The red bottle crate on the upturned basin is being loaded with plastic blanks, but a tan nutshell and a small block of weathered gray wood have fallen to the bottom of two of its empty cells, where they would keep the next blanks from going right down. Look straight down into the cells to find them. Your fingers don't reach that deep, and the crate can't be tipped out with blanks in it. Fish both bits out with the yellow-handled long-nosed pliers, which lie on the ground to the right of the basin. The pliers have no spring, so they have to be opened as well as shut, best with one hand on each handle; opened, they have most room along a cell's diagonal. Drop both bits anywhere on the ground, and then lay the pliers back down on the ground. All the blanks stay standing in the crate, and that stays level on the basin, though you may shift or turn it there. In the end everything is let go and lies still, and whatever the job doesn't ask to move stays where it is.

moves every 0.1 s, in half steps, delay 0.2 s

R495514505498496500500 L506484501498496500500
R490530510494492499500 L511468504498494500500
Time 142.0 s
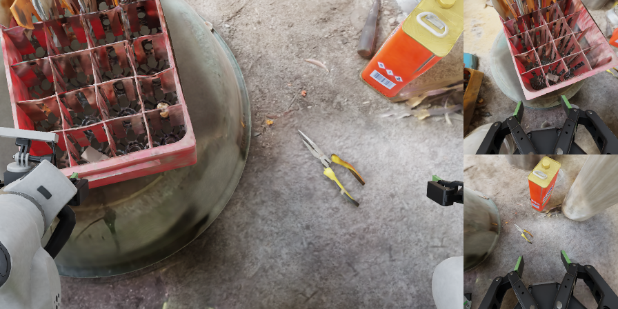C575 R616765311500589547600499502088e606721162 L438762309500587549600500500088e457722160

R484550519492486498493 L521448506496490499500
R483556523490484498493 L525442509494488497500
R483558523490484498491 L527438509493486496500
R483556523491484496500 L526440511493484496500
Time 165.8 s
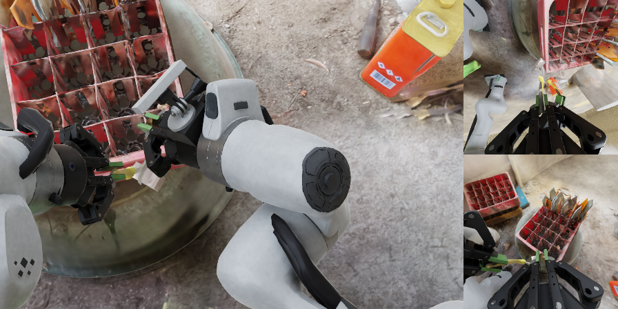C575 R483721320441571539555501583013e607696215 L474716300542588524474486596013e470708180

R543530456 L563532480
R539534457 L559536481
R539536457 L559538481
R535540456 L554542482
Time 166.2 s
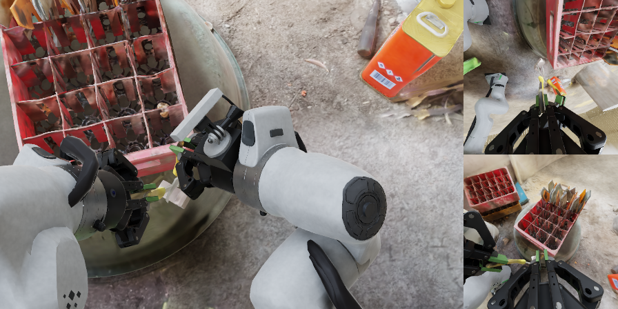C575 R496728313441571539555501583013e617698205 L486723293542588524474486596013e474716171

R535540458 L554544482
R530544459 L550548483
R530546459 L550548483
R526548460 L546550485
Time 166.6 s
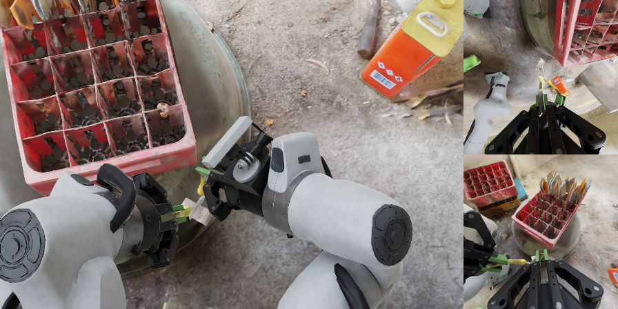C575 R504736308441571539555501583013e624701198 L495731288542588524474486596013e477723164

R526550460 L546552485
R524552462 L543554486
R524550462 L543554486
R510526471 L529530496
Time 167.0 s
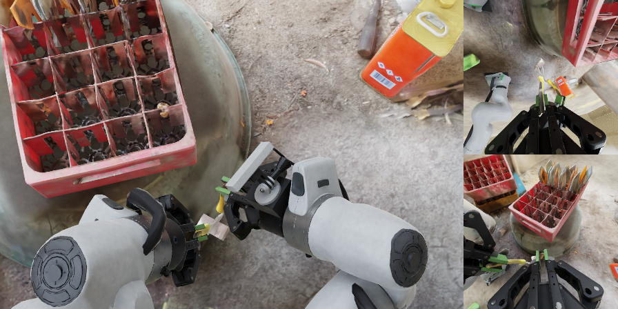C575 R513748302441571539555501583013e632706192 L503744282542588524474486596013e478732157

R507522473 L525526497
R505524473 L525526497
R512532470 L530534494
R503516476 L522518500
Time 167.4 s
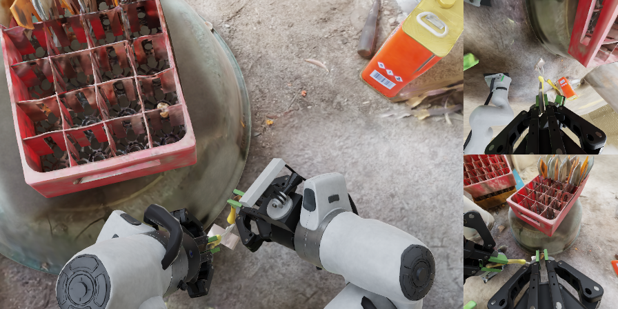C575 R517756299441571539555501583013e636709189 L508751279542588523475487596013e478738153

R498508479 L516512503
R498510481 L515512505
R500514480 L518516502
R498510479 L518512502
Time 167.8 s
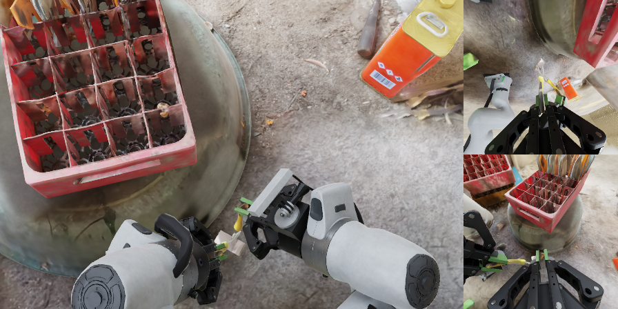C575 R520759297441571539555500583013e638711187 L510754277542588524475486596013e477742151

R496508481 L516510503
R496508481 L515510505
R496508481 L516510503
R496506481 L516510503
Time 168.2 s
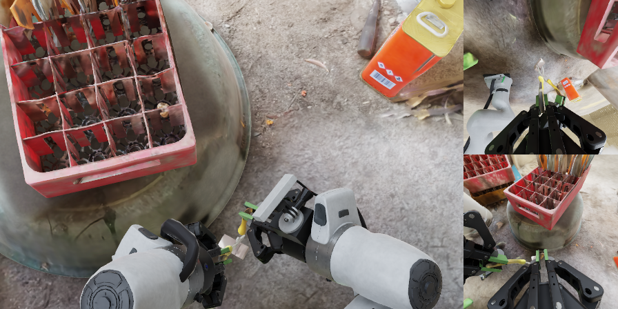C575 R521762296441570539555500583013e640713186 L512757276542588524475486596013e477745150

R493502482 L513504507e486498497
R491498486 L509500508e488492500
R489494486 L506496509
R487494485 L506496509
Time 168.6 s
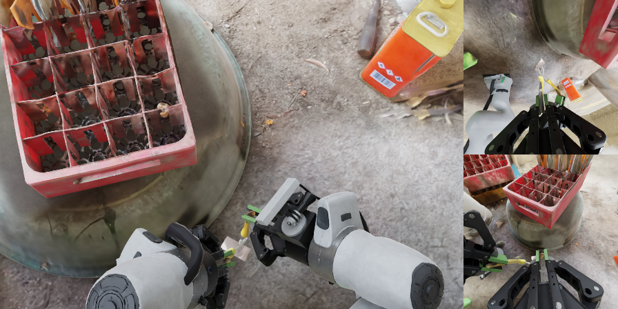C575 R523764295441570539555500583013e641714185 L513759275542588524474486596013e476746149

R487494485 L506496509
R487494485 L506496509
R487496485 L506496509
R487496485 L506496509
R492498490493496507490 L502500502508498491490
R496502497486494511490 L497504495515500487490
R498504500483494513490 L493506493517500485490
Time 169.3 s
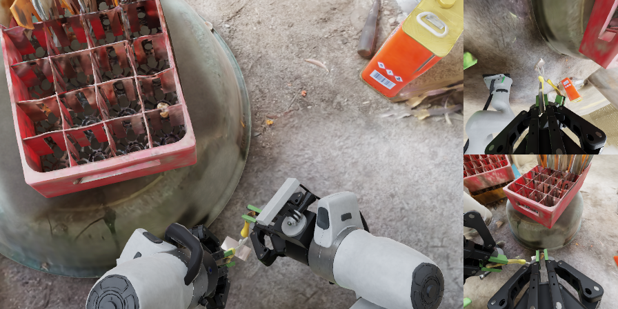C575 R523764295440570539555501583013e641714185 L513759275542587524474486596013e475747148

R501506504486496509490 L491508492514500491490e454548475
R495476515495498505490 L489478512505502495490e470480498
R489450524497500504490 L486452528
R480420539 L479422547
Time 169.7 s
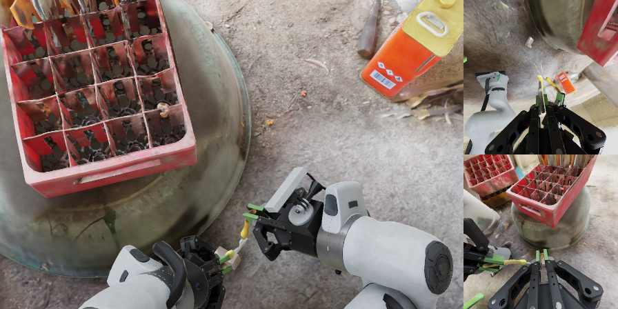C575 R523764296435569532553512584012e644712190 L512760273549581533473479594013e471755145

R480408549498502502490 L477410557500502502490
R479400553 L472404558502504502490
R478404551496502499490 L473406556
R475410554496502499490 L470414561500504502490
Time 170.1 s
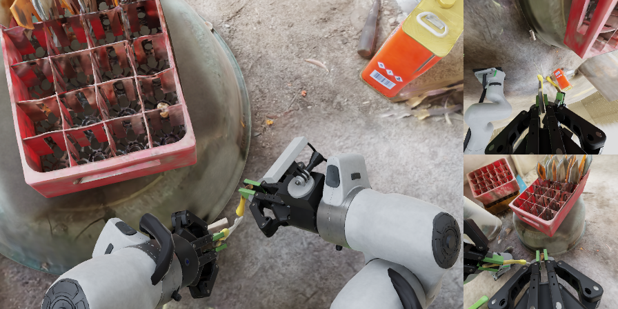C575 R520748305434568532554513583012e638708194 L509744282551580532474478594013e471739151

R472414562 L466418567
R467428565498502502490 L464432570500502500490
R467440563 L462444568
R468458557 L465462562
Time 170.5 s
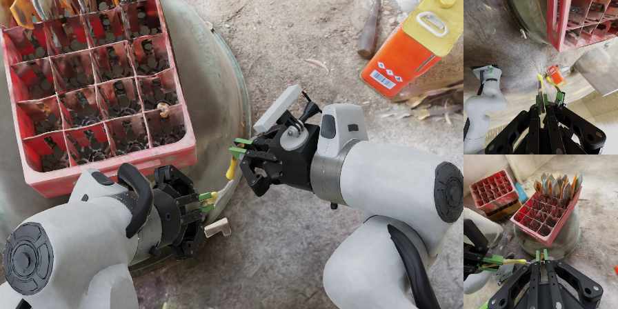C575 R514730317435568533556514582012e629701203 L503726294552579532476478595013e470721163

R470466551 L468470559500502502490
R470474551 L466478559
R467478553 L464482558
R467484555498500502490 L464490560
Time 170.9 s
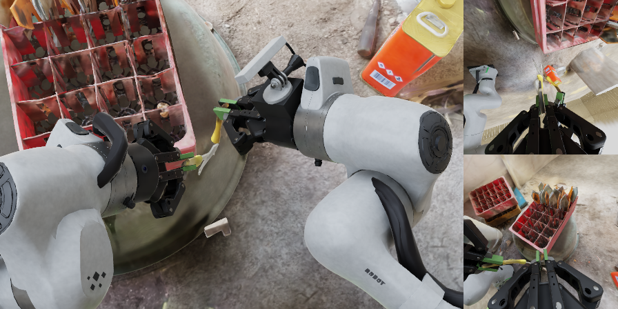C575 R508723329435569533557514581012e620697213 L496718307552579531476478595013e468711175

R466486557 L464492560
R465492554 L463498562
R463494556 L461500562
R464498556 L463504562
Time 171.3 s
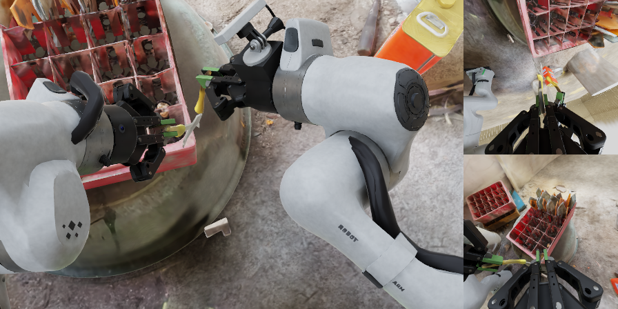C575 R501720341436569534557514581012e610695223 L489716318552579531477478595013e466704186

R464498556 L464506560
R478498530 L477504536
R480496527 L479504533
R481496525 L480502531
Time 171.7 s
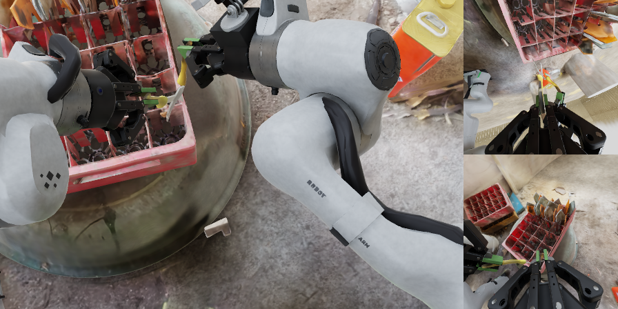C575 R494721352436569533557514581012e601696232 L482716330552579531477478595013e463699196

R477498534 L475504542
R484500521 L482506529
R489494512 L488500518
R490494510 L489500516
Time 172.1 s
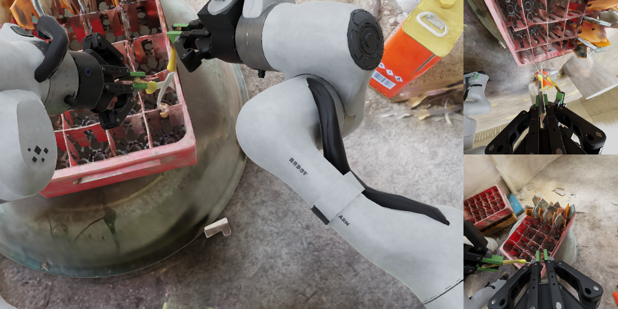C575 R491722358436569533557514581012e595697237 L479717336552580531477478595013e462697201

R487498516 L486504522
R489498516 L488506522
R492496511 L491502517
R492494509 L491500515
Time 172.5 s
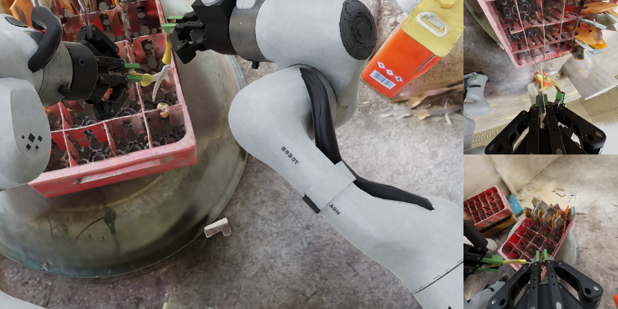C575 R489722361436569533557515581012e593698240 L477717339552579531477478595012e461697204

R492496511 L489504516
R492498511 L490504518
R495496505 L494502511
R498494500 L497502506
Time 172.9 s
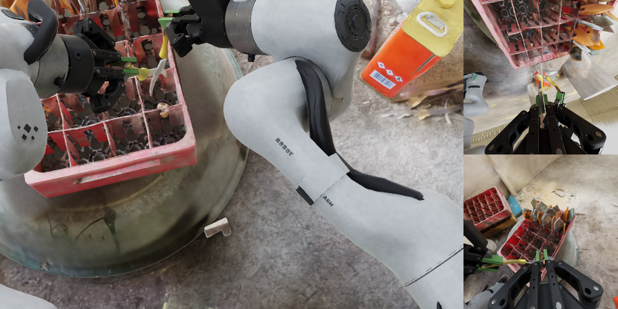C575 R487723364435569533557515581012e591699242 L475717341552579531477478595012e460696206

R498494498 L497502504
R498496498 L497502504
R498496498 L497502504
R499496496 L497502504
R499496496 L497504504
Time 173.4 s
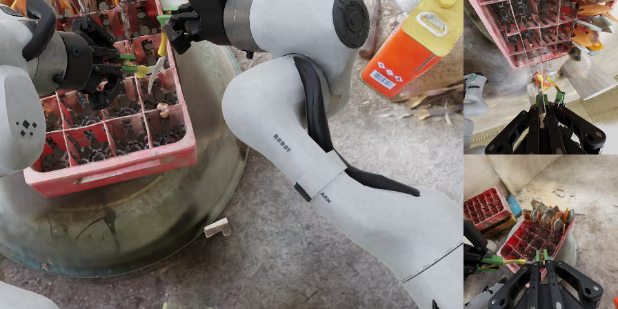C575 R487722365435569533557515581012e590699242 L475717342552579531477478595012e460696207

R498496498 L497504504
R498496498 L497502504
R498496498 L498502502
L498502502
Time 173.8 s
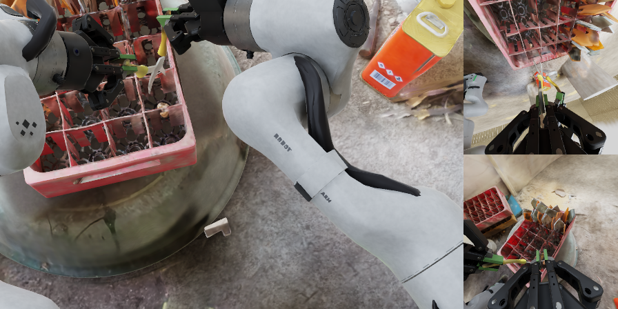C575 R487722364435569533557515581012e590699242 L475717342552580531477478595012e460696207

hold
hold
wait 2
R500514500500502498490 L497518504498504500490
R500530500501506494490 L495534505496506497490
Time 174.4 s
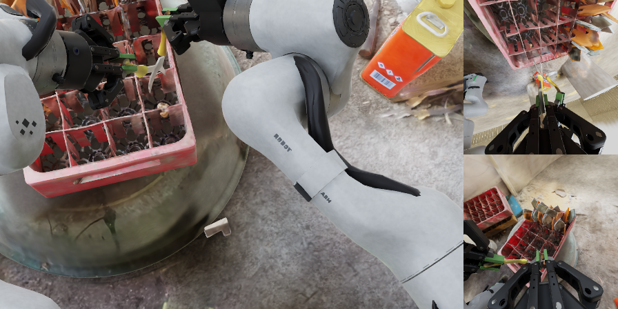C575 R487722364435569533557515581012e590699242 L475717342552580531477478595012e460696208

R500554502502508492490 L495556507497506495490
R498560502501506494490 L495562505497506495490
R500566502 L498566502
R502564502503502496490 L500564502
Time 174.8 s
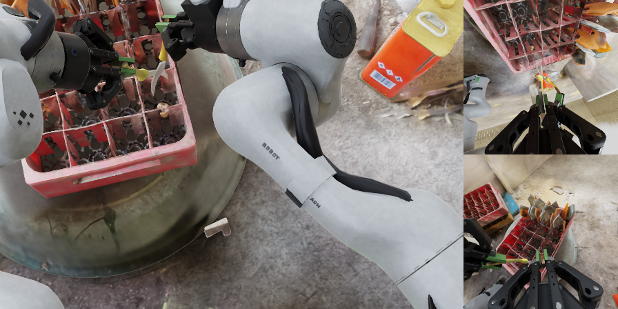C575 R486730364439571535560513579012e590699242 L474725344554579527480480596012e459696210

R500564502 L500564500500500498490
R500566502 L500564498
R500560502500498498490 L502560498
R502558502 L504556499
